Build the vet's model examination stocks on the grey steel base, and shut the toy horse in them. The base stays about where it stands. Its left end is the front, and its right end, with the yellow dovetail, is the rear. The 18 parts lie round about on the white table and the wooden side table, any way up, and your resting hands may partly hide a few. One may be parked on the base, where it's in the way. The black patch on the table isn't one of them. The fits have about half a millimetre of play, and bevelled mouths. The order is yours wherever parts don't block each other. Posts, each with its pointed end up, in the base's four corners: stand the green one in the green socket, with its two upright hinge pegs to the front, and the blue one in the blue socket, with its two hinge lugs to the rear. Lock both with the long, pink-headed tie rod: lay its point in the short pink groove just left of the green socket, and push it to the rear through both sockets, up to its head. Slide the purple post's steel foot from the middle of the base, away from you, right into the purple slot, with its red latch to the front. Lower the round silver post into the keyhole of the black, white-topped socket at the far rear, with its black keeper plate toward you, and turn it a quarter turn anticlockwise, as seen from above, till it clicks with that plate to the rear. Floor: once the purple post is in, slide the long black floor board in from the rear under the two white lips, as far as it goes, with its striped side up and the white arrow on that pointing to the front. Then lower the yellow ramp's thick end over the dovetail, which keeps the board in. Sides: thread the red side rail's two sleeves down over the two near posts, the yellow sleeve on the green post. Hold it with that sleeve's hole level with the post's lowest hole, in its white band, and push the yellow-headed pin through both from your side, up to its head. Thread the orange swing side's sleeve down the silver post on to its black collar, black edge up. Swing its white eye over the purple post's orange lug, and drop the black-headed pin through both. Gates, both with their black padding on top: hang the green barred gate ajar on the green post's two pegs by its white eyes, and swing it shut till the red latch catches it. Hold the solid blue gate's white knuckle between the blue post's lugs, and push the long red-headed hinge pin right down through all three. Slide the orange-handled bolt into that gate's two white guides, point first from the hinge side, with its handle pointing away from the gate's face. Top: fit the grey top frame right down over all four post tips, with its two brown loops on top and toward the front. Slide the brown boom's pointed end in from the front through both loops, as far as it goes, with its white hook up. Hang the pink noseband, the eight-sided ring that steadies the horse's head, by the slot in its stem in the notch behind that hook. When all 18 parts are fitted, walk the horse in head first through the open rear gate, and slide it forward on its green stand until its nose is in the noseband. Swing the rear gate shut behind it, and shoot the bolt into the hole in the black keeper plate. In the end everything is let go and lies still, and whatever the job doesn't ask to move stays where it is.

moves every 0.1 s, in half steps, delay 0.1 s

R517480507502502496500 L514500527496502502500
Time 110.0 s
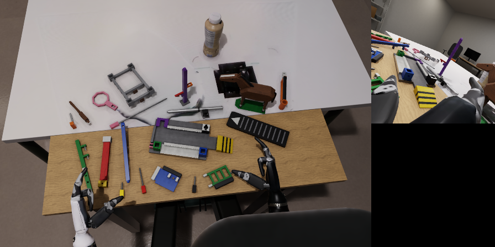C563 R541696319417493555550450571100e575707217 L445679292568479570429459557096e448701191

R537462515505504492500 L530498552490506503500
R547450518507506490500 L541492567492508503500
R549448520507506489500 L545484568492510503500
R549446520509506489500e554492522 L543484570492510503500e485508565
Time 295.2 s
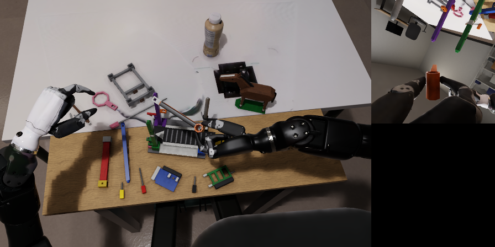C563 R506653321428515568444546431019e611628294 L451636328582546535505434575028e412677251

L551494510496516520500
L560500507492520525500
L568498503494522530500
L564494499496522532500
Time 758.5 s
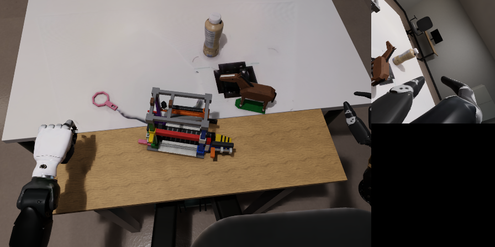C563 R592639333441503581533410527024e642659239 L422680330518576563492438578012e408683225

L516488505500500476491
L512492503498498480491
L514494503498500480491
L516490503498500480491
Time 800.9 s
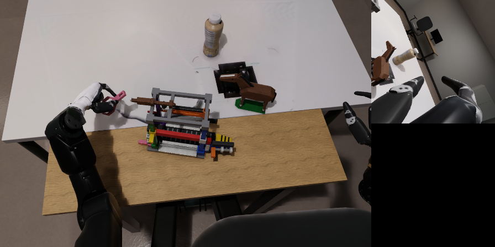C563 R592639333441503581533410527026e642659239 L446680357573563526464503593015e447681272

L516472475513504463490e498522478
L512476471513504465490e494524473
L507484466509504467490
L505482466511504467490
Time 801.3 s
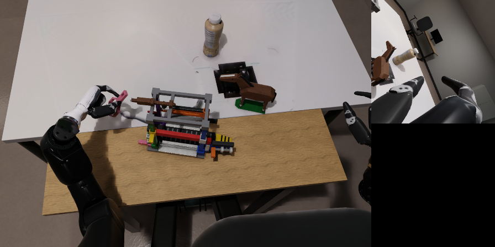C563 R592639333441503581533410527026e642659239 L448675352586543528468503595015e448684269

L508478469511506467490
L518480471511506465490e506522474
L520478473513506465490e506524472
L520486475511504467490
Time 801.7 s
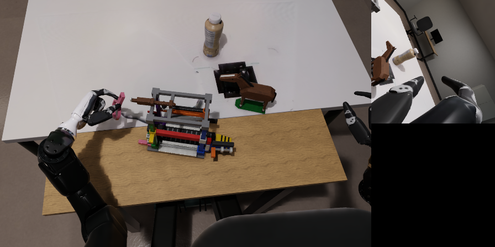C563 R592639333441503581533410527026e642659239 L451669347595519526473501596015e450688266

L524482478511502465490
L519490487506502478490
L508500495503500492490e501508490
Le493504491
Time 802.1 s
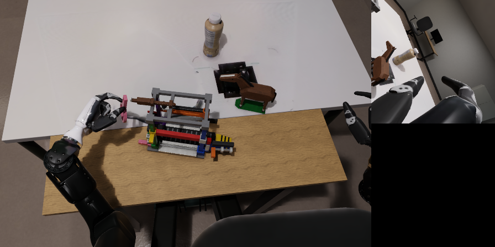C563 R592639333441503581533410527026e642659239 L455667344597503526474500597015e453690263

L498504498
hold
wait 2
Le523492516
Le546482532
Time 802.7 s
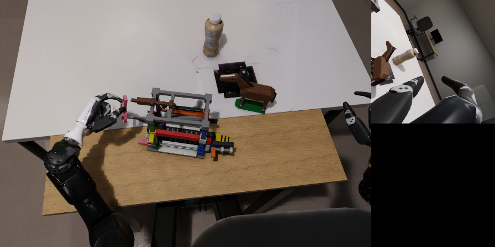C563 R592639333441503581533410527026e642659239 L453669344596504527473502596015e454690263

L506492502e557474543
L508492505
L504498502
L500508498
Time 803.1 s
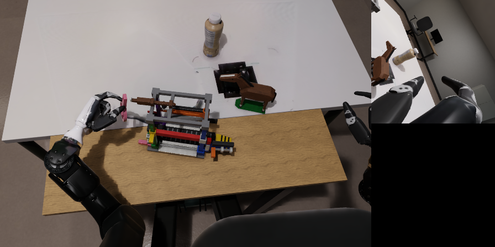C563 R592639333441503581533410527026e642659239 L454666344596502526474499596015e459688267

L498510496
L500506498
hold
hold
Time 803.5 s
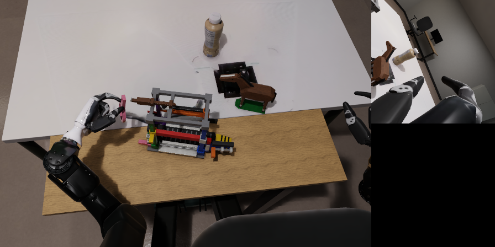C563 R592639333441503581533410527026e642659239 L454667344596503527473500596015e460688268

hold
hold
hold
hold
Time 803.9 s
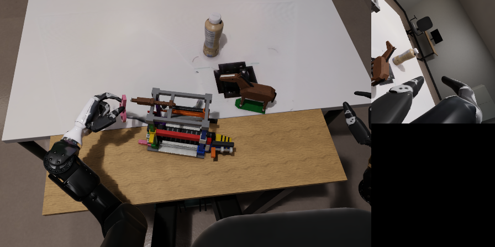C563 R592639333441503581533410527026e642659239 L455667344597503526474499597015e458687268

L498496500e494500500
L494486504506500502490e482502497
L487468507513498507490e465504491
L479458508517496509490e445504486
L481456507517498509490e429504480
L488460505515500509490e420502474
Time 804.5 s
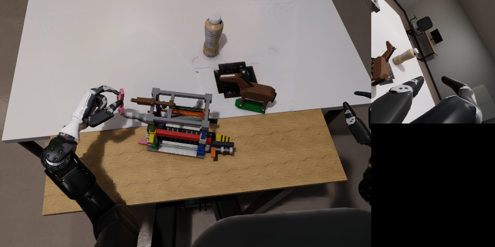C563 R592639333441503581533410527026e642659239 L453656346596502527474485595015e450688265

L494468502511500509490e412498469
L498484498504502506490e409496463
L502506496496504504490e407490459
L504524494490502503490e409486455
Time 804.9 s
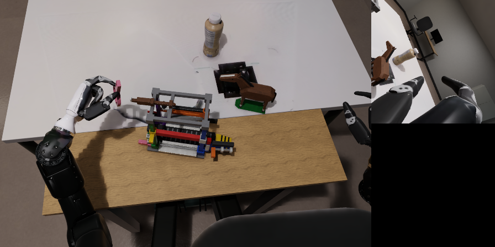C563 R592639333441503581533410527026e642659239 L454651346597500525476480595015e436687260

L502544494482500501490e413482453
L496558494478500500490e421480456
L492568493474498502490e433478461
L489566493476496502490e445480466
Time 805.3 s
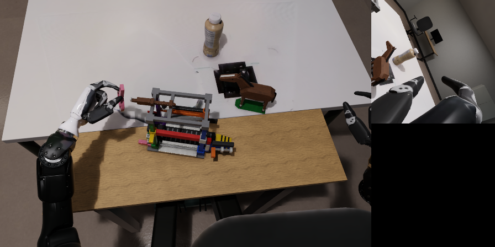C563 R592639333441503581533410527026e642659239 L454658345597500525476491597015e422684253

L487558491480496502490e458484471
L489540493486496503490e473490480
L492522497492498501490e487494489
L496508498
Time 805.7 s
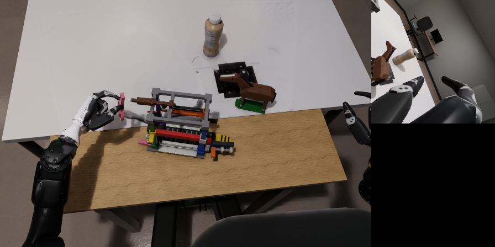C563 R592639333441503581533410527026e642659239 L453666344597503526474500597015e416681249

L498504500
L496502500
hold
hold
hold
